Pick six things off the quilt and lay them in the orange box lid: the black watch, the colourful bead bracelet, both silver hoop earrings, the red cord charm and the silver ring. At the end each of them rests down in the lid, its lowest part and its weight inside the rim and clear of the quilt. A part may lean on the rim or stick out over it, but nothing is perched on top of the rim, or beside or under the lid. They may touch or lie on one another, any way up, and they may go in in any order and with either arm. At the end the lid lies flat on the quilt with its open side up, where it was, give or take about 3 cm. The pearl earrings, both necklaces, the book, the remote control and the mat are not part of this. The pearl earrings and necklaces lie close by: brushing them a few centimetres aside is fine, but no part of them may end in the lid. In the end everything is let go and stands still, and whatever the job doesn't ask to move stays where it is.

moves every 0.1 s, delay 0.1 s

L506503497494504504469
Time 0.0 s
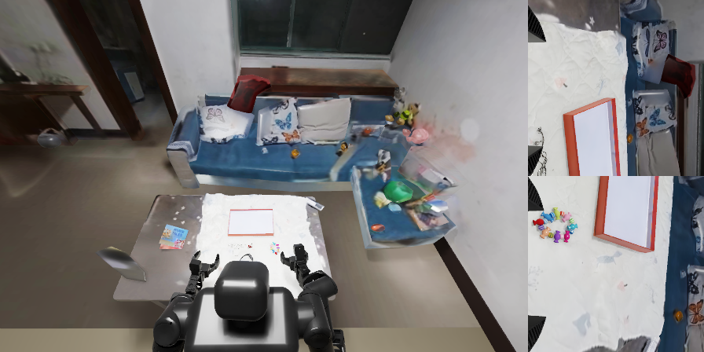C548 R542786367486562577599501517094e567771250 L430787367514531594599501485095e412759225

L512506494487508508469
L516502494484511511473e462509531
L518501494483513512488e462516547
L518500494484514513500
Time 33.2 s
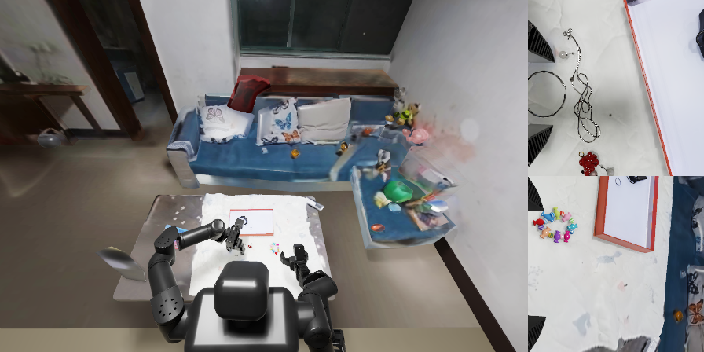C548 R542786367486562577599501517094e567771250 L463816375500600501597500474063e396726338

L501502499
hold
hold
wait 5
L499501499500500500472
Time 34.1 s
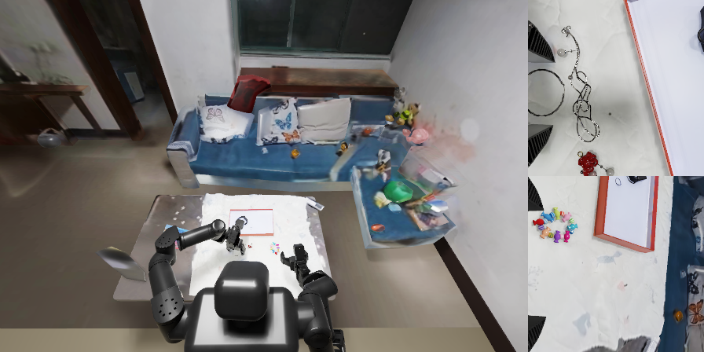C548 R542786367486562577599501517094e567771250 L463816375500600500597500474063e397727338

L499501499500500500472
L500501499499500500477
L500501498499500500487
L500501498500500500487
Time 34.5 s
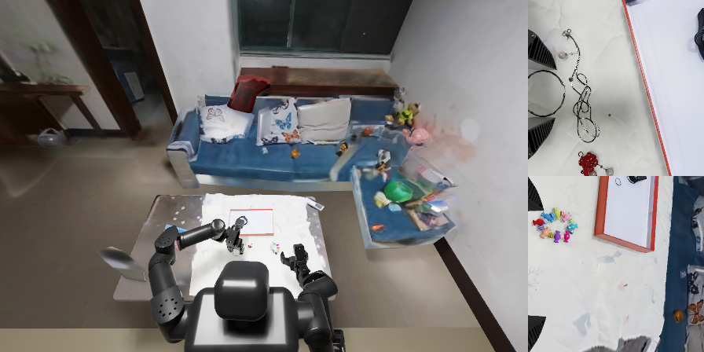C548 R542786367486562577599501517094e567771250 L463815375500600501597500474049e396726338

L499501498500500500487
L499495498
L499489498
L499467500
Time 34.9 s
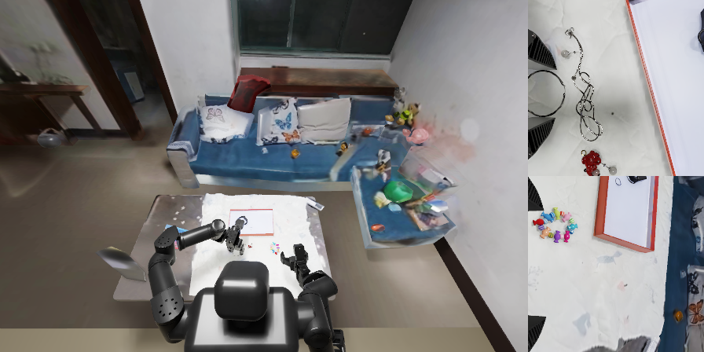C548 R542786367486562577599501517094e567771250 L463814374500600500596500474049e396726338

L500447502
L501462505
L501486505
L499498501
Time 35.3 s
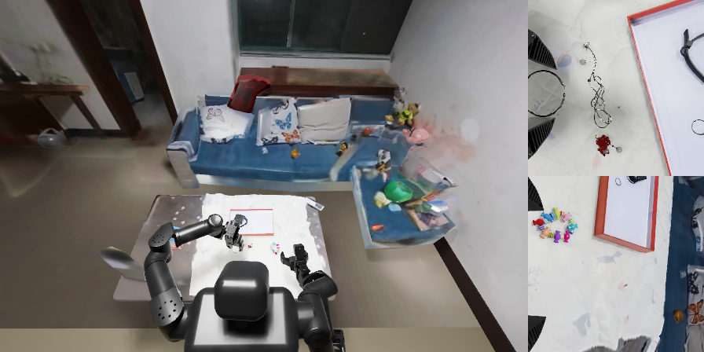C548 R542786367486562577599501517094e567771250 L463801374500600500596500474049e394720339

L499498501
L499498501
L499498501
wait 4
L509496514503503499490
L518492528506505497490
L530489544510508495490
L534490553512510494490
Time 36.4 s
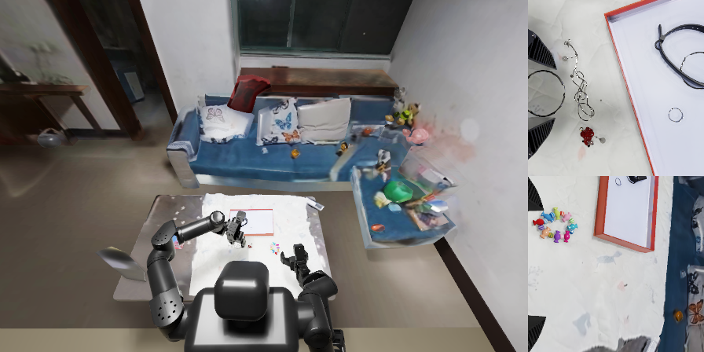C548 R542786367486562577599501517094e567771250 L468799382503600507595499468049e398719341

L537493555512511494490
L536496556512510494490
L537498556512510494490
L536499555513511494490
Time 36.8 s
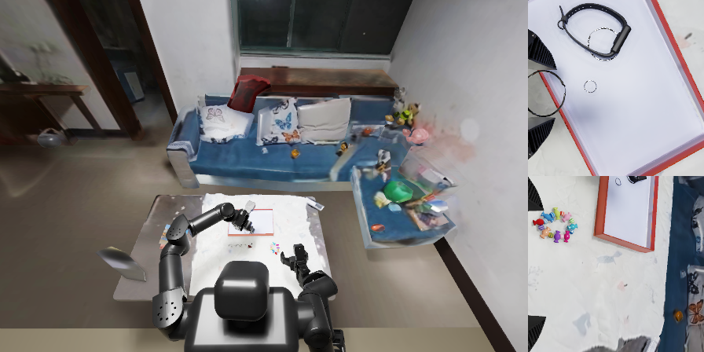C548 R542786367486562577599501517094e567771250 L482797406514596523588498453049e413717347

L528510542510508495490
L518522529506505497490
L508529514503503499490
L503529504
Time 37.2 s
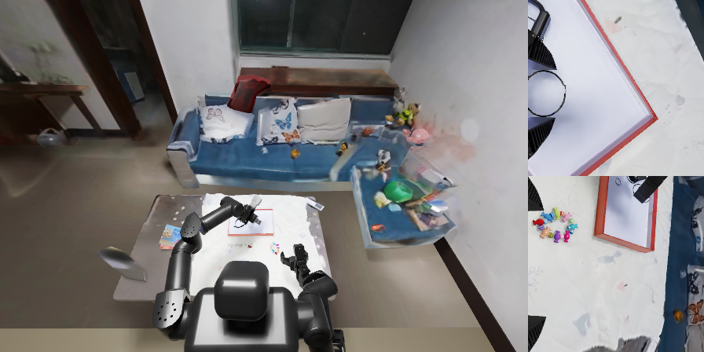C548 R542786367486562577599501517094e567771250 L492801422524591534582500443049e425717349

L500523500
L501517498e507512497
L501509499e505509498
L503504497
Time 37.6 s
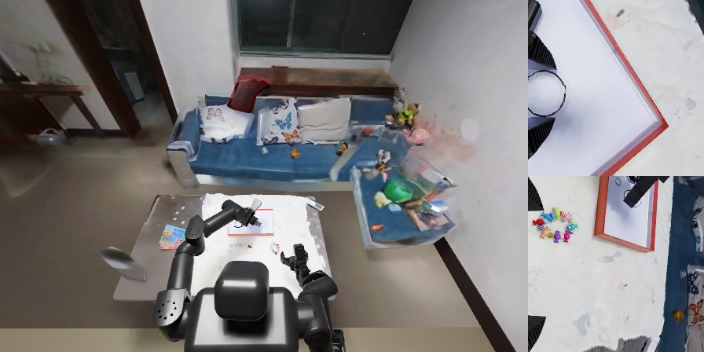C548 R542786367486562577599501517094e567771250 L492809423523591534582501443049e428721348

L503501499
L502501499
L502501498
L502501498
hold
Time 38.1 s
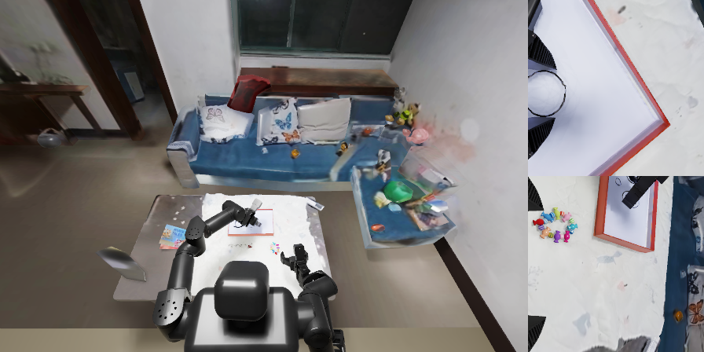C548 R542786367486562577599501517094e567771250 L492810423524591534582500443049e428722348

hold
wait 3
L500500500500500500514
L500500500500500500514
L500500500500500500511
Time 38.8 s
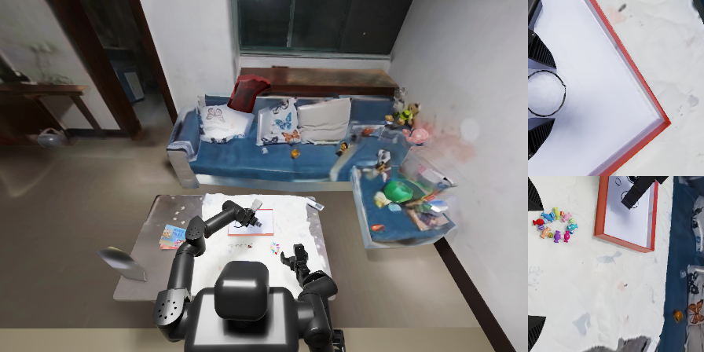C548 R542786367486562577599501517094e567771250 L493810423524591534582500443054e428722348

L500500500500500500505
hold
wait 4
L500484499
L499468499
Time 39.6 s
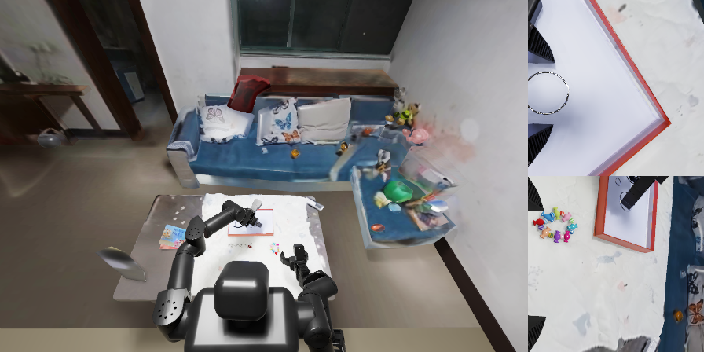C548 R542786367486562577599501517094e567771250 L493809422523591533582500443062e428721348

L497466495499504502500
L494474488498509504500
L493485477496516507500
L488493472496520509500
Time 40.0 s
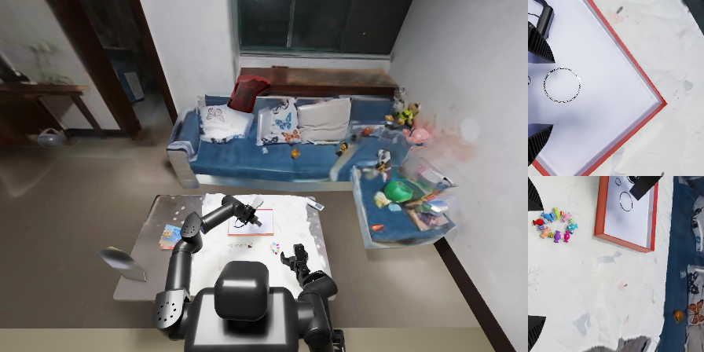C548 R542786367486562577599501517094e567771250 L492799417523593528576501434062e425715349

L487498468496522510500
L486500466495522510500
L486501465495522510500
L486501466496522511500
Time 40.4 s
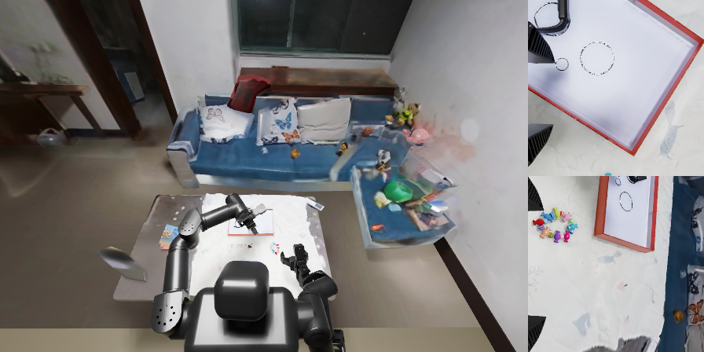C548 R542786367486562577599501517094e567771250 L488799402517598514550504414062e424708350

L486503466495522511500
L487504466495522510500
L488505471496520509500e500490500
L490505475497517508500
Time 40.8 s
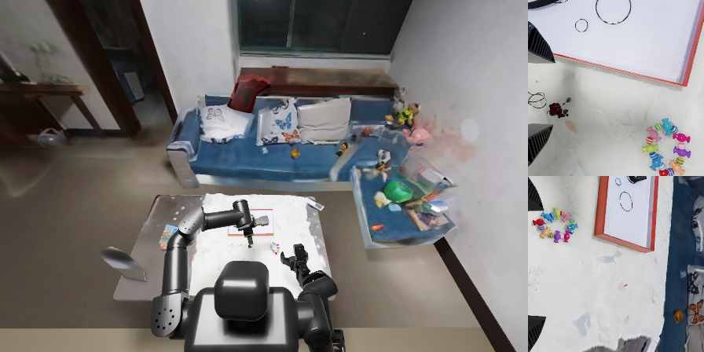C548 R542786367486562577599501517094e567771250 L483800388505600503520502402062e424702350

L495503485498509504500
L498500496
L498498501
L499499501
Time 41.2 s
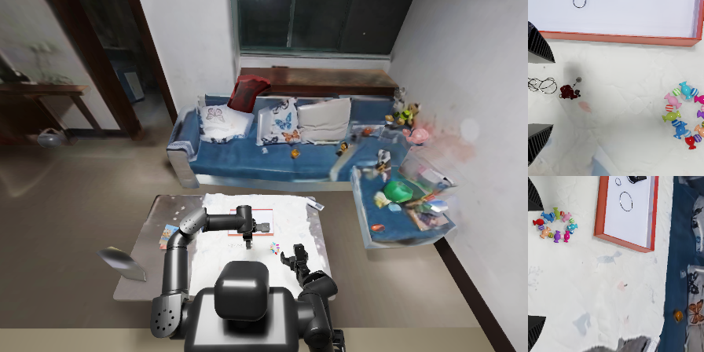C548 R542786367486562577599501517094e567771250 L482801383500600500508500400062e424700350

hold
hold
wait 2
L499510500500496500468
L499519500500493500468
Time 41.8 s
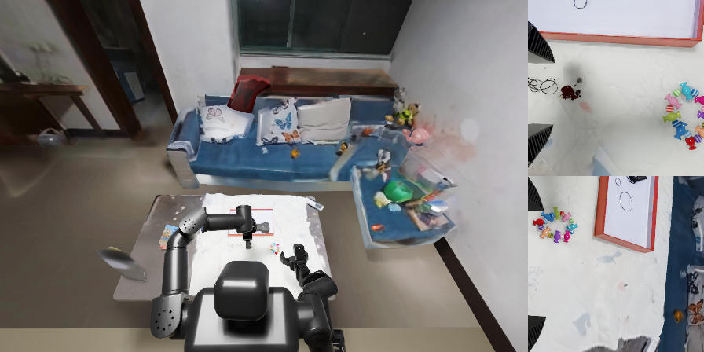C548 R542786367486562577599501517094e567771250 L481802384500600501510501400059e424701350

L500521497499494500476
L501516497499496500492
L502513498
L502511498
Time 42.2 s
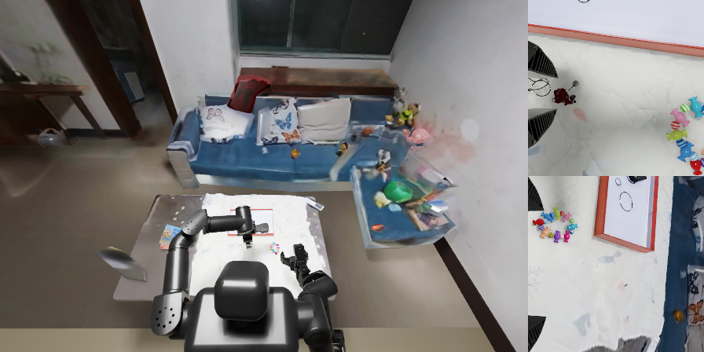C548 R542786367486562577599501517094e567771250 L480808384500600500517500402032e425706350

L502510498
L501509499
L501509499
L501509499
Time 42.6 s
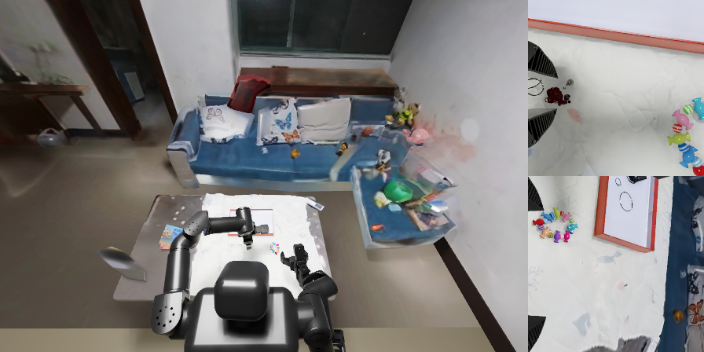C548 R542786367486562577599501517094e567771250 L481812384500600500518500402032e426708350

L501508498
L501505498
L501502499
hold
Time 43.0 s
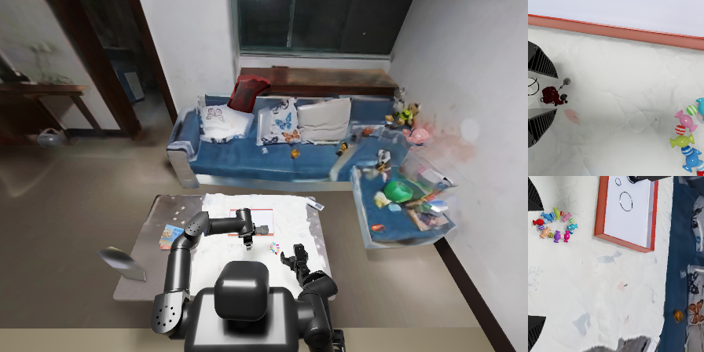C548 R542786367486562577599501517094e567771250 L481814384500600500518500402032e426710350

hold
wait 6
L500500500500500500468
L500500500500500500468
L500500500500500500479
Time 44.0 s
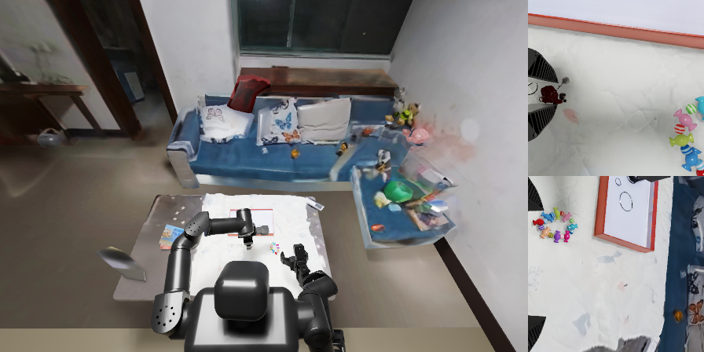C548 R542786367486562577599501517094e567771250 L481814383500600500517500402017e426710350

L500500500500500500487
L500500500500500500487
L500500500500500500487
L500494500
L500489500
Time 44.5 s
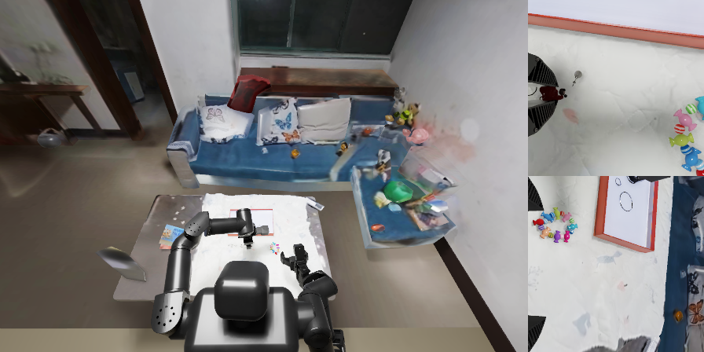C548 R542786367486562577599501517094e567771250 L481814383500600500517500402014e426709350

L501468500
L500450501
L501464504
L501487503
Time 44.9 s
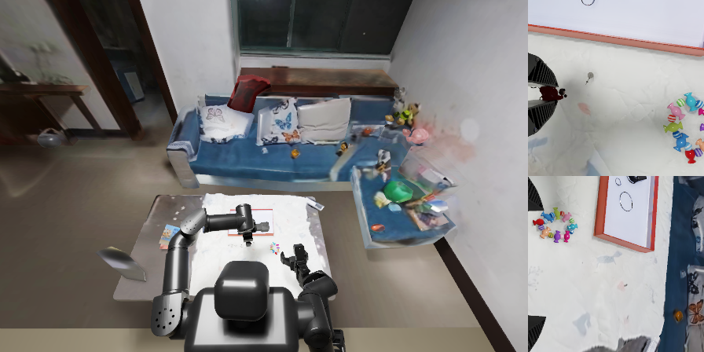C548 R542786367486562577599501517094e567771250 L481802383500600500517500402014e425703350

L499499498
L499499498
hold
hold
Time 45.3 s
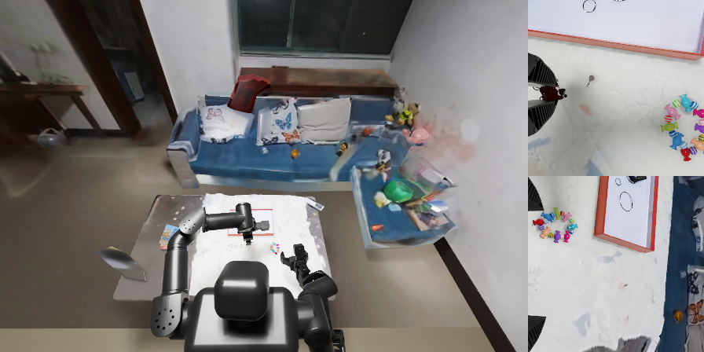C548 R542786367486562577599501517094e567771250 L481800383500600500517500401014e424701350

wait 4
L504496515502496495490
L509493530503493490490
L513493546504490485490
L517495554505489482490
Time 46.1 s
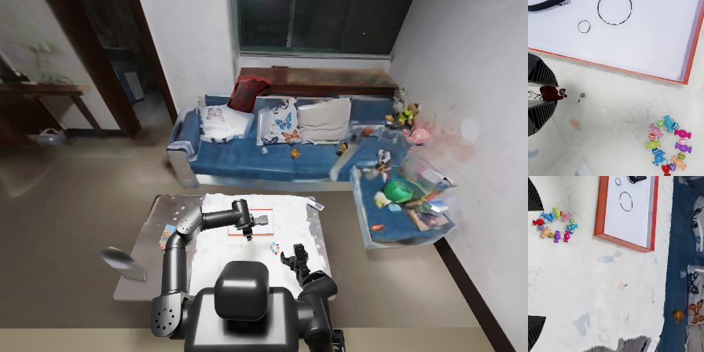C548 R542786367486562577599501517094e567771250 L484798392510599504524501403014e422702349

L515500556505487482490
L514504553505487482490
L510515538503491487490e501531498
L504524525502494493490e507530498
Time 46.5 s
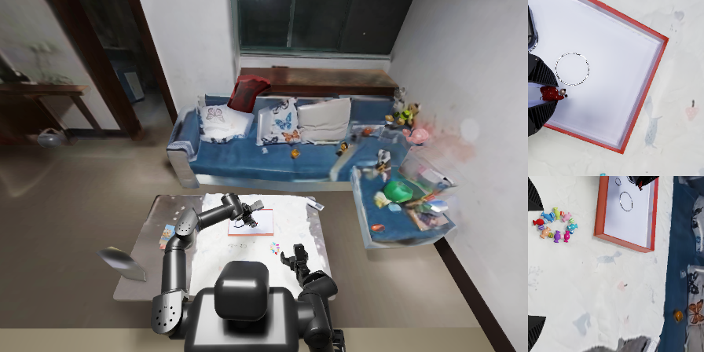C548 R542786367486562577599501517094e567771250 L490797414533593516540502408014e420709349

L506529508499498496490
L504527502
L501521500
L500516498
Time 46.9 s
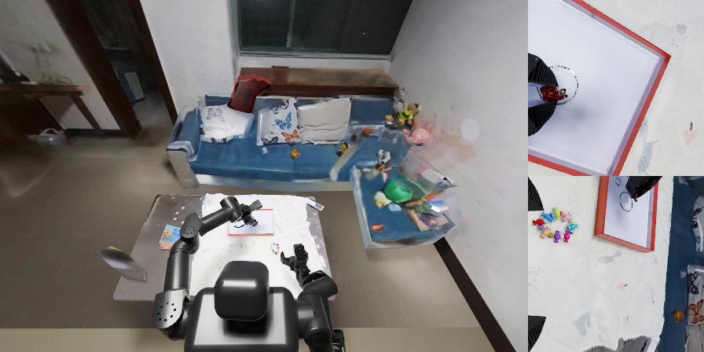C548 R542786367486562577599501517094e567771250 L491806419537591517543500410014e423717348

L501508498
L501504498
L501502499
L501502499
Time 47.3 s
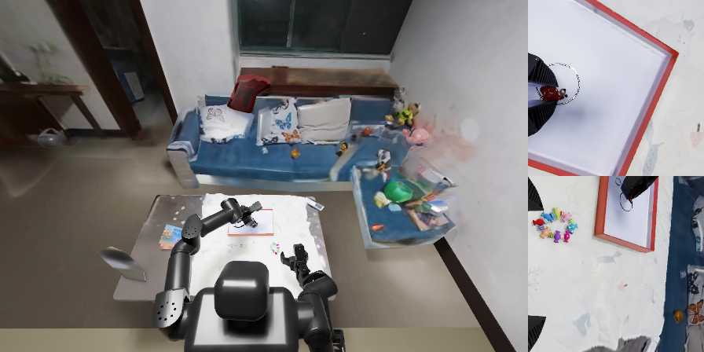C548 R542786367486562577599501517094e566771250 L491809419537591517543500410014e424719348

L501502499
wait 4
R496505503494496497486 L500500500500500500514
R491511506488492495486 L500500500500500500514
R488509514487490494488 L500500500500500500512
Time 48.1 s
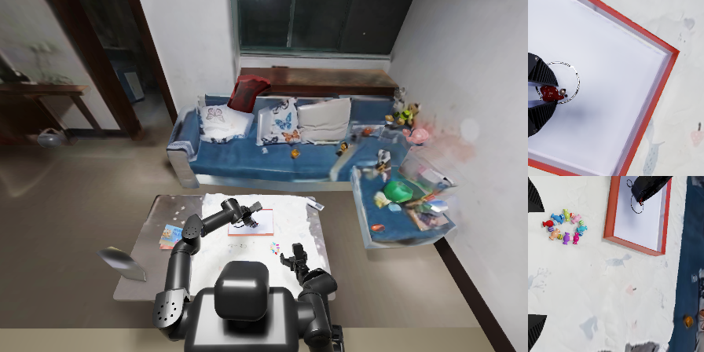C548 R540788367484567573598500521089e568772257 L491809419537591517542500409018e424719348

R493517513481488490495e569474585 L500500500500500500505
R491519514477485488500e571459597 L499484500
R493521515474483487500e566445605 L497467500
R498524516471483485500e551437605 L476461497501496500500
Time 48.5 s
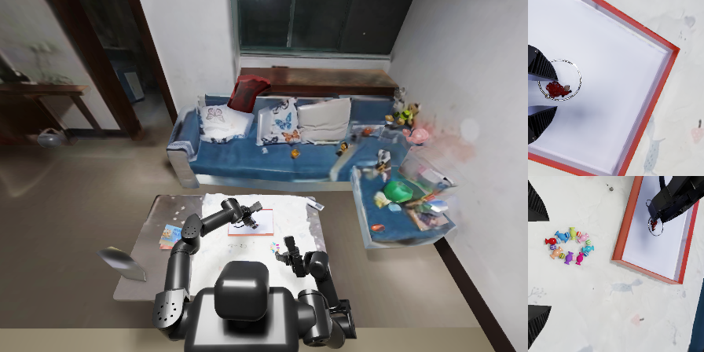C548 R532792370479579558593498536080e582766281 L491806418536592516542499409026e421718348

R502524516473486484500e526439597 L455466490501493500500
R500521516478487485500e500450581 L441478485500492500500e438498485
R493518514481487488500 L442483483500492500500e442503480
R491514512484489491500 L441489480499491500500
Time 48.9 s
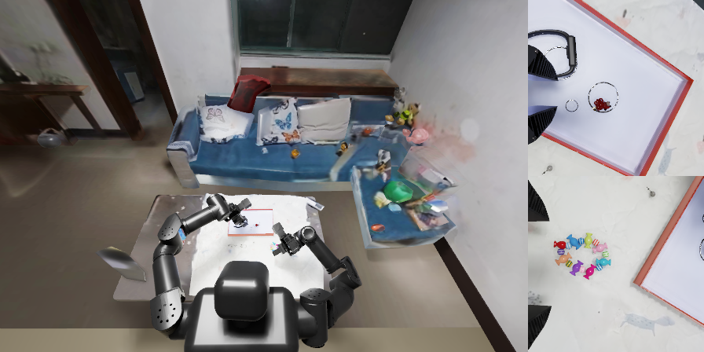C548 R529801374487596523583498556080e590746315 L472795413534592521551501414026e402713344

R493512511487491493500 L440489480499491500500
R498506506494496496500 L439488481500492500500
R503499505500499497500 L439488481500492500500
L439489482499491501500
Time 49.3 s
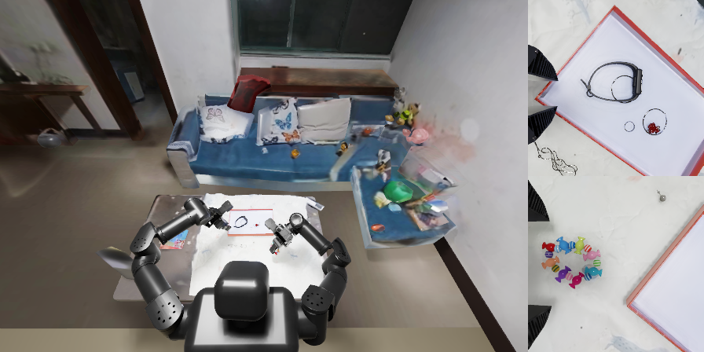C548 R526805378493599508576500565080e583736330 L446791405530592524562500422026e382712332

Re506487503 L439488483500491501500e465499464
Re508484504 L453489487500493500500e474500470
R503498502 L467494489500495500500
L486497494
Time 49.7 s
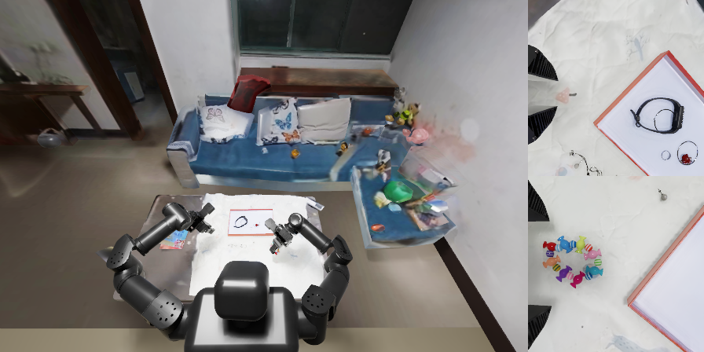C548 R526805378494599508576499565080e584733331 L425787398526593527570500429026e369711319

R499501499 L495498498
hold
hold
hold
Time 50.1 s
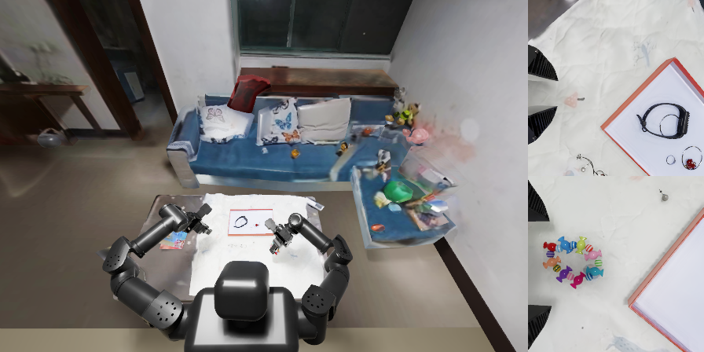C548 R526805377493599508576500565080e584733331 L422787397526593527571501430026e368711317

hold
hold
hold
R497504502500507500500
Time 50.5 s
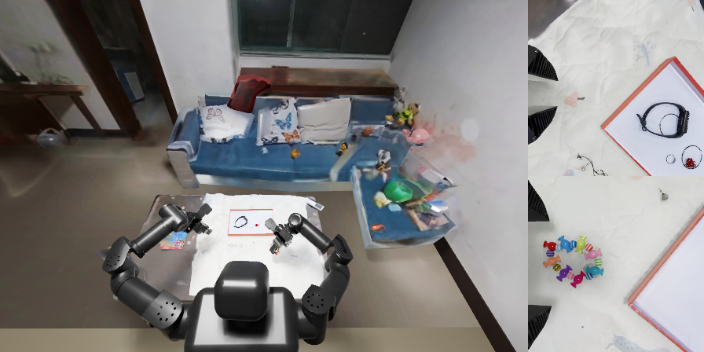C548 R526805378493599508576500565080e585732331 L422787397526593527571501430026e368711317

R495509505500513500500
R495512504499514500500
R494512504499514500500e500500500
R494512503499515500500e500502499
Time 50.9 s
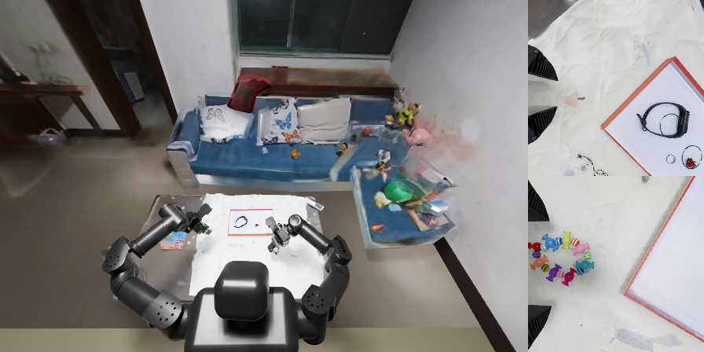C548 R524808380495599509587500550080e584733331 L422787397526593527571501430026e368711317

R496511503500514500500
R497508500499508500500
R498508498
R498508500
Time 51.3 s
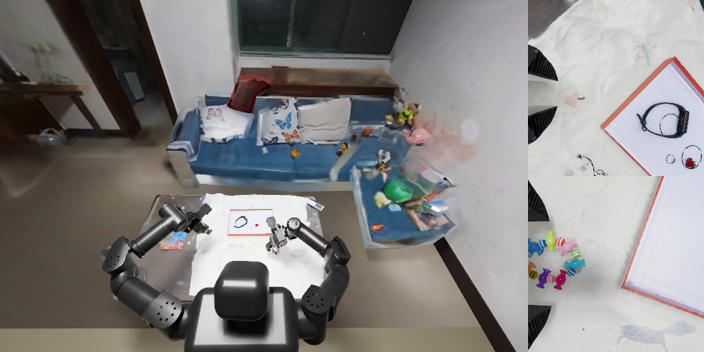C548 R523811381496599510593500536080e584735330 L422787397526593527571501430026e368711317

R499508499500501500500
R499508499
R498507499
R498507499
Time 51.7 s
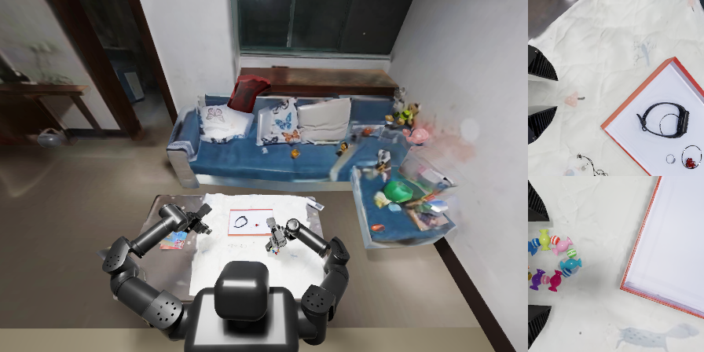C548 R523814382497599510594500535080e583736330 L422787397526593527571501430026e368711317

R498507500500501500500
R499505499
R499502499
hold
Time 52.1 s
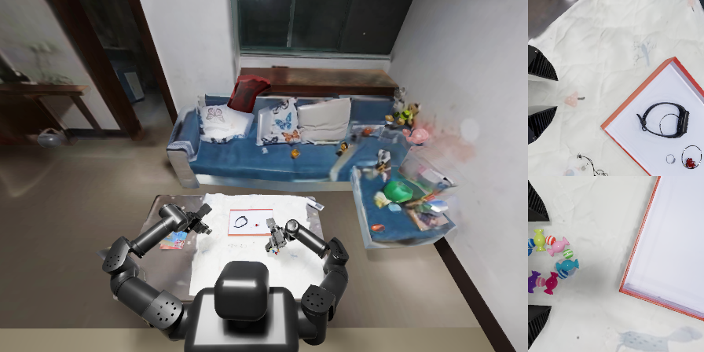C548 R522816382497599510594499535080e583737330 L422787397526593527571501430026e368711317

hold
R499501499499500501460
R499501499499500501460
R500500500500500500464
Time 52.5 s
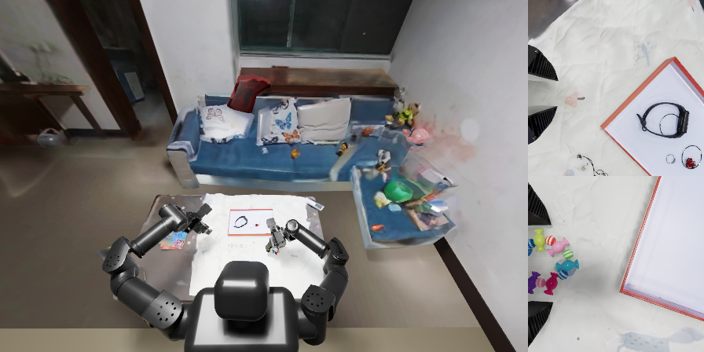C548 R522816382496599510594500534066e583737330 L422787397526593527571501430026e368711317

R500500497499500500481
R500501497499500500483
R500501498500500500483
R500501499500500500483
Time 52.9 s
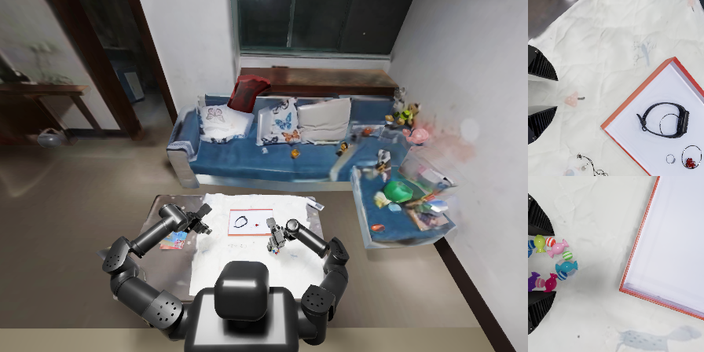C548 R522815382496599510594500534055e583736330 L422787397526593527571501430026e368711317

R500495499
R500489499
R500469500
R500453501
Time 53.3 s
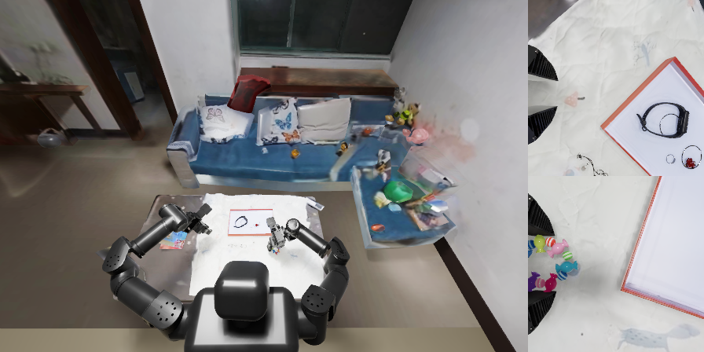C548 R522812381497600509594500534055e584735330 L422787397526593527571501430026e368711317

R500468503
R500491502
hold
hold
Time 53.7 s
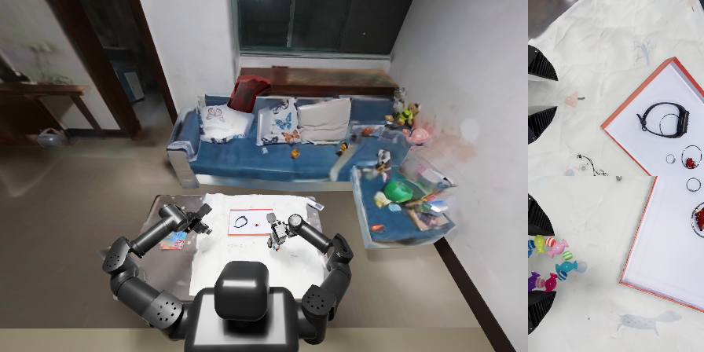C548 R522802381496599510594500534055e584731332 L422787397526593527571501430026e368711317

R493495515501492501490
R487490530503484503490
R481485545505480504490
R480486551505477505490
R476489552505476506490e468470525
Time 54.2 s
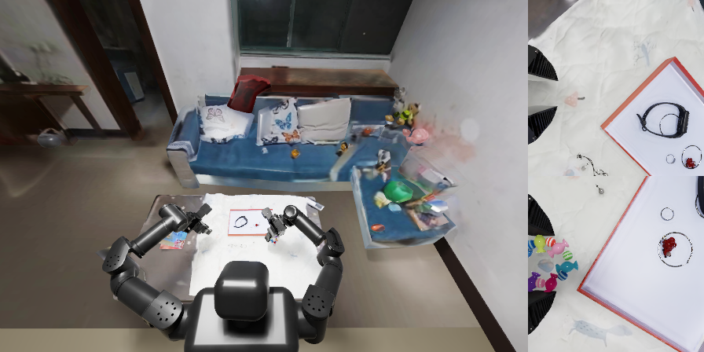C548 R518800392491599512584501553055e576729338 L422787397526593527571501430026e368711317

R476492555505473505490e475453523
R475494562507467505490e472449523
R474494569508461504490e465455521
R480502562507463503490e463470517
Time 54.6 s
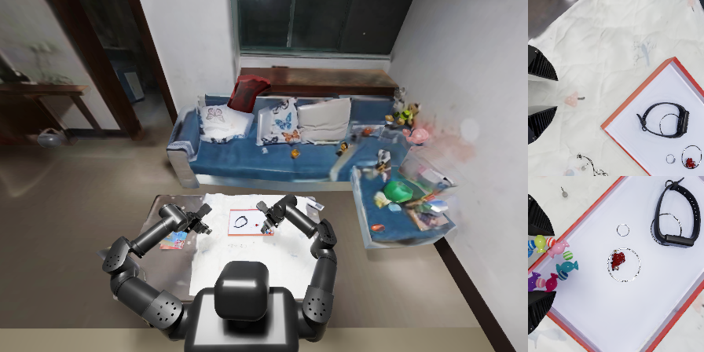C548 R507799408479596515570504572055e566720345 L422787397526593527571501430026e368711317

R486510551506465500490e462485513
R495522532503474497490e467500508
R502530514501488496490e475511503
R504525503
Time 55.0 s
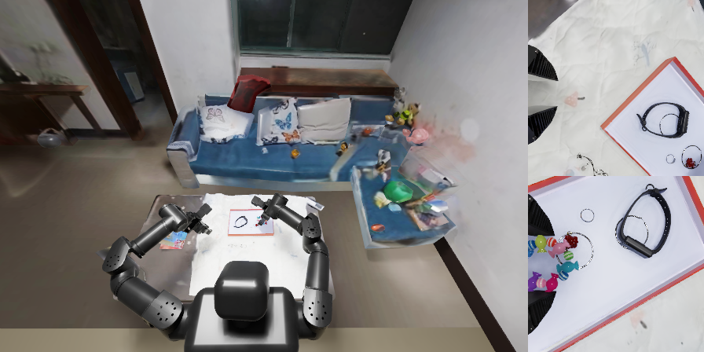C548 R501804424471595513542500591055e555716348 L422787397526593527571501430026e368711317

R503517500
R501508500
R501504499
hold
